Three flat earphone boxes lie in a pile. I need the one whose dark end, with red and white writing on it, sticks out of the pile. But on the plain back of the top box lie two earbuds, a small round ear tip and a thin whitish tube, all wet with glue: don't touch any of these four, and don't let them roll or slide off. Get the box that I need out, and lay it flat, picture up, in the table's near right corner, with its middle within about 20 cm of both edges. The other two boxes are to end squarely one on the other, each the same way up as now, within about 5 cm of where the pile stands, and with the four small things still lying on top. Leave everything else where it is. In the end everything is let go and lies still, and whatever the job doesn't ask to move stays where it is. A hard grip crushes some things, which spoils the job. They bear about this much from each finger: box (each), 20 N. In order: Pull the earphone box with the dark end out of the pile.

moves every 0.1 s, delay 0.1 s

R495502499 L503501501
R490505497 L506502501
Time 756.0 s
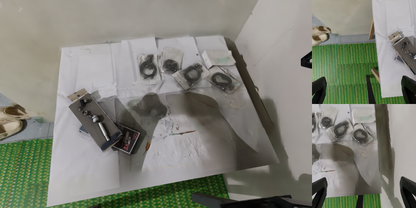C564 R580554299494588547600502509098 L404556283496589546600500508098

R477510494501499500500 L511506502
R468512491502498500500 L517508503499498500500
R475505492504499500500 L514505501
R476505494505499501500 L515505502501495500500
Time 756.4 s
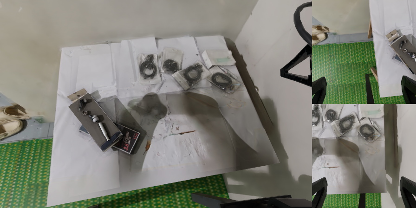C564 R570559296491589545599503515098 L409558284497590544600500507098

R474508496505498501500 L517507502500493499500
R472510495504496501500 L519508502500494499500
R468510495505494502500 L521509503499492499500
R468510496507493502500 L521511504498489499500
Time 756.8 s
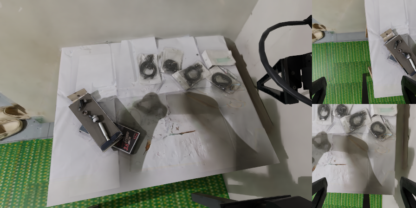C564 R561564294488589544598503521098 L416561285497590543600499509098

R470509496507493503500 L520510503498489499500
R469510496507492503500 L519513504497487499500
R467509498508490504500 L519517505495485498500
R468509498507490503500 L518517505495486499500
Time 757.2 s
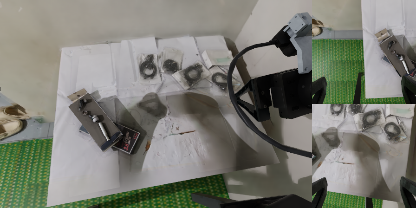C564 R549571290479587544593504535098 L425565286495592539599498517098

R467510498508488504500 L518518505494484498500
R465510499508487505500 L518518504494483499500
R467509498508487505500 L516517503494484499500
R464509498508486505500 L518518502494484499500
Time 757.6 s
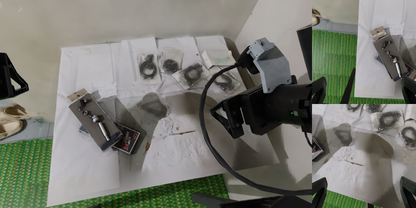C564 R540578287472586543588504548098 L433570288493594533596497528098

R462509498509484506500 L518518501494483499500
R464508498508484506500 L516516501494485499500
R463509498508483506486 L517518501494484499491
R459509498508481507486 L517518501494484499491
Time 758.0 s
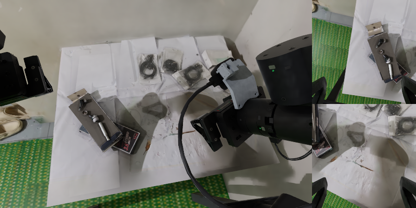C564 R530584285463583542579504561088 L440576289492596526592497540093

R461510497508482506492 L516515501494485499495
R460513497507482506500 L517516502494485499500
R458514497507482506500 L517517502495485499500
R460512498507483506500 L517516501495487499500
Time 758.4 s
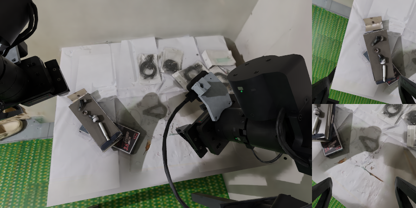C564 R520591283454581537567504574084 L446582290490598520586498551090

R459514498506483506500 L518518501495488499500
R459515498507483507500 L518520501495488499500
R461513498506484507500 L518518501495489499500
R461515497506485507500 L517519501496490499500
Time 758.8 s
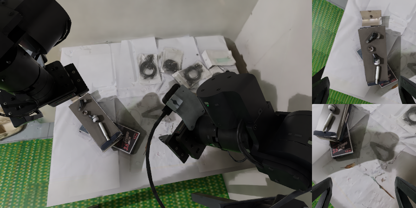C564 R510599281448579532555503584084 L452588291490598515581499559090

R459515497506486507500 L516520501496491499500
R461514497506487507500 L514518500496493499500
R464515497505489506500 L512519499496494499500
R467512499505491506500 L510518497496495500500
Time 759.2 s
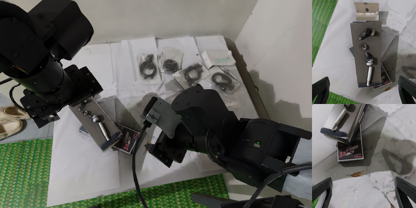C564 R502606280443578528546502589084 L456593293491599514578498563090

R469511499504493506500 L508517496496496501500
R475507499504494505500 L505515494496497501500
R479505500503496505500 L503515494495498502500
R482503500503497505500 L502514494495498502500
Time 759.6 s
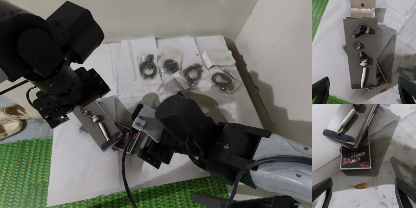C564 R495611280441576526542501591084 L459595293492599514576497565090

R484505500502497504500 L502513494495498502500
R487505499502497503500 L502512493496499502500
R488504499501498503500 L501511492496499502500
R490502498501498503500 L500510492496499502500
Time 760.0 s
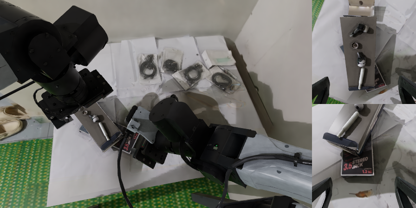C564 R493614280439575526540501592084 L460598294492599514575497566090

R490503498 L499510493496499502500
R490504498 L499510493495499502500
R490505498 L499511492495499503500
R492503498 L499510492495500503500
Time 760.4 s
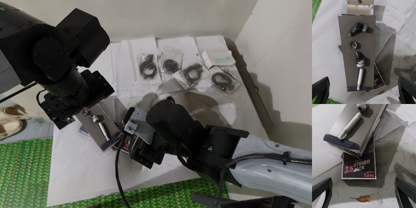C564 R491615279438574526539501592084 L461598294493599514575497566090

R494500499 L498509492495500503500
R495499500 L497507492495500503500
R496499500 L497507491495500503500
R497500499 L497507491495500503500
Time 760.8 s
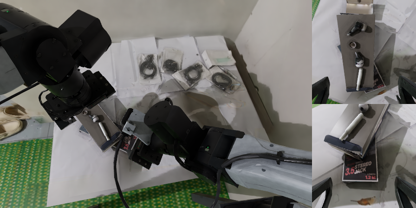C564 R490615280437573526539501592084 L461599294493599514575497566090

R498500499 L497507492495500503500
L497507492496499503500
L497505492496499502500
L497502494497499501500
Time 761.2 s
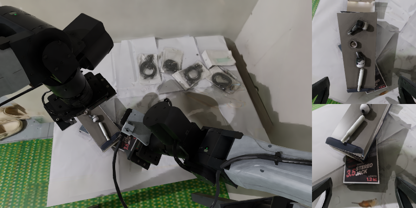C564 R489615279437573526539501592084 L461601293491599511575500566090

L497500497
L499499499
L499499500
hold
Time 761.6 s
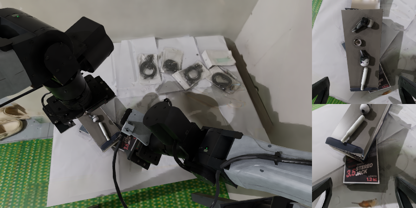C564 R489615279437573526539501592084 L460601292490599509575501566090

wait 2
R499503500 L501505500
R497506501 L501510500
R492513502 L501523499498500498500
R488517503 L502533501497500495500
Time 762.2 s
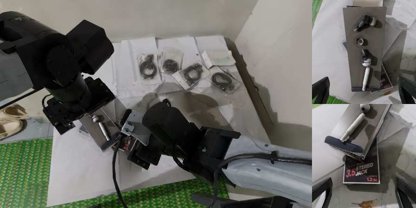C564 R488619279438574525538501592084 L460605290490599506575503566090

R485519505501501501500 L503540503496501493500
R484517507502502502500 L504542506497501492500
R486506508503502503500 L504528509500501493500
R486503508503502503500 L506523510502501495500
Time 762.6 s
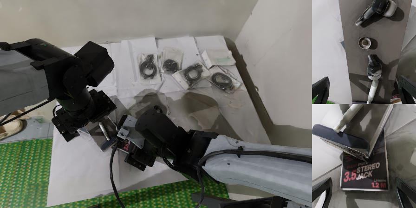C564 R486627279440576524539502592084 L459616288494600499574505567090

R486500509503501504500 L505521510503501496500
R487500508502501503500 L503521506502501498500
R488499508502501503500 L502519506502501498500
R487497509503501504500 L502516508503501498500
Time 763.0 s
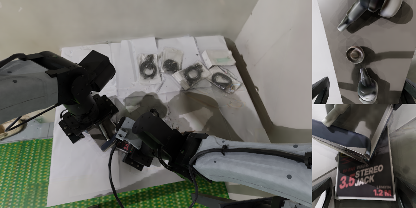C564 R485630280440576524539501592084 L460622289495600500575504566090

R487495508503500504500 L502511508503501498500
R488495507502500503500 L501510506502501498500
R490495506502500503500 L501508506502501498500
R492495505502500502495 L500506505502501499495
